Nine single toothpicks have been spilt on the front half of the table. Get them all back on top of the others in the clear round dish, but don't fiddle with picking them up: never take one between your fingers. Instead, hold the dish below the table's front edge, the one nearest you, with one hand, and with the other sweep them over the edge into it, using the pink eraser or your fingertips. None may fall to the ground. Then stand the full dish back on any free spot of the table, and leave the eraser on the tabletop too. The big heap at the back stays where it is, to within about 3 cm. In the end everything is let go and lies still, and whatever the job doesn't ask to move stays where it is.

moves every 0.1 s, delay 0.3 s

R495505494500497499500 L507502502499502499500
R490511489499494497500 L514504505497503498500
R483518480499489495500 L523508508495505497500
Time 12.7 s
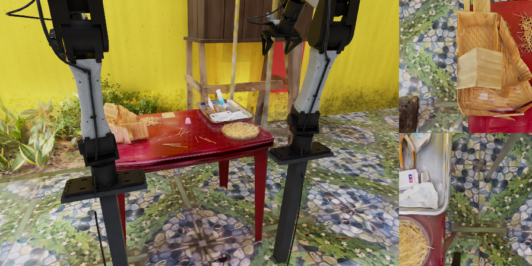C524 R576526503487588545595499530098 L406525454487586549596499526098

R479520475500486494500 L530511509493506496500
R484514480502489495500 L524510505494504496500
R484515481502488494500 L525510503493504496500
R483517482502488494500 L528510504492504496500
R480522478501485493500 L533512506491505495500
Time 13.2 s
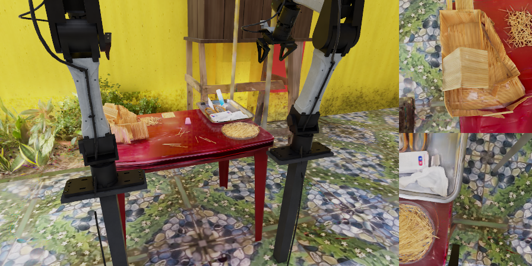C524 R569533496485591540591497541098 L414527457493588548598498519098

R480523476501485493500 L535512507491506495500
R480522476501485493500 L535511507491506495500
R479522476501486493500 L536510507491506495500
R479523477501487493500 L536510507491506494500
R480524477501488493500 L536510506491506494500
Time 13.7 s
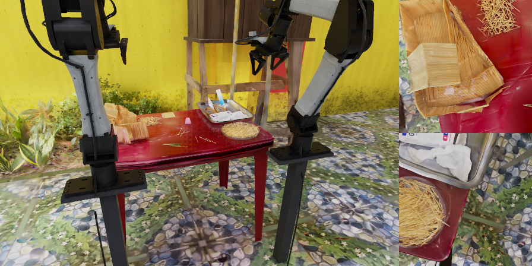C524 R561542486485592535580491559098 L426532461502592540599494509098

R481523478501489493500 L536510506491506494500
R482521480501490494500 L535508505491506494500
R485518483502492495500 L531507503492505494500
R488515486502494496500 L525505501493504495500
R490512489501495497500 L521504499494503496500
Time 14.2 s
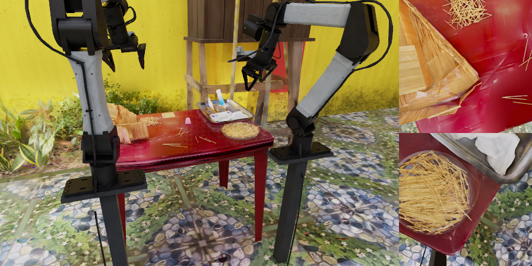C524 R551552475486594530563485576098 L440537467510595530600490499098

R494508493501498498500 L516501498495502496500
R495507495501498498500 L514501497495502496500
R496508495501498497500 L512501497495502497500
R496508495500498497500 L512501496495502497500
R497508495500498497500 L512502496495502497500
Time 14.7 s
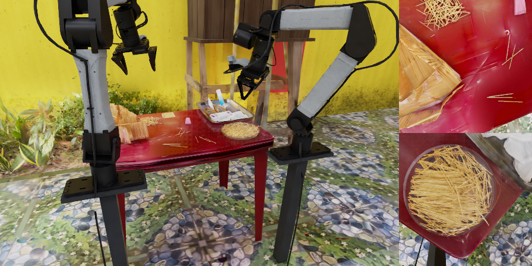C524 R545558469487595529554482583098 L448539470514596525599487494098

R498507496 L511502496495501497500
R498507495500498497500 L512501496495502497500
R498507495 L511501496496502497500
R499506497 L509500495496501497500
R501504499 L506500495496500498500
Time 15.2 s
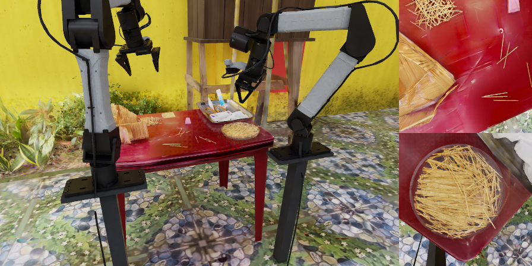C524 R543560467487595528549481585098 L451540471516596523599485492098

R502502500 L505500495496500498500
R502502500 L505500494496500498500
R502502500 L505499494497500498500
R502502500 L505499494497501498500
R503502500 L504499494497501498500
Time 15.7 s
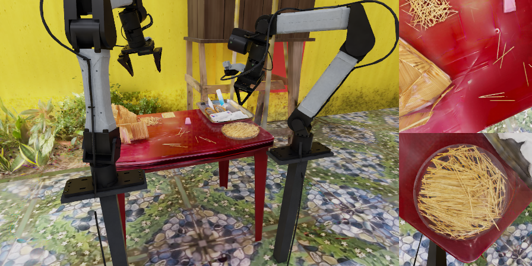C524 R542561466488595528548481586098 L452541471517596522598485492098

R503502500 L504499494497501498500
R503502500 L504499494497501498500
R502502499 L504499494497501498500
R502502499 L504499494497500498500
R502501499 L504499495497500499500
R502501500 L503500496
R502501500 L502500497
R502501500 L501501497
R502501500 L501501498
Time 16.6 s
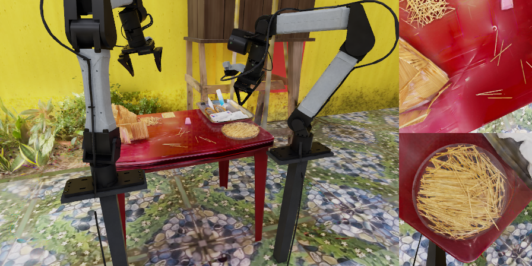C524 R542561466488595528548481585098 L453540470518596521598483491098

R502501500 L501500498
R502501500 L501501498
R502501499 L501500498
R502501499 L501500498
L501501498
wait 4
R501506496501496498489 L505507503
R501512493502492496489 L509512507498499501500
R501518489504486494479 L516523515498498502491
R499519489505483494484 L519531521498497503491
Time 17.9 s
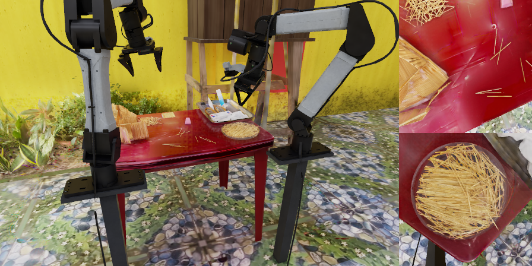C524 R542562466489595528548480585096 L453540470518596520598483492098

R497511495505487497491 L512525518500497503495
R496509497505488498484 L511526521501496504493
R495508498506488498484 L511526524502495505493
R496511495505486497492 L514530525501495505500
R496512494505486497484 L517536527500496505491
